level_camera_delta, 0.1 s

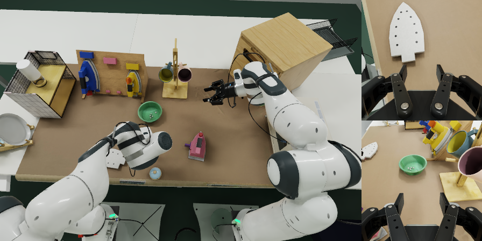R 134 839 607, -85 50 13, 15 0 99, 64. L -238 959 336, -55 82 16, 37 7 93, 58. Camera 1046, 1 88 48, 100 -1 0

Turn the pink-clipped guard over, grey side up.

R500500500500500500501 L488523467513486513501
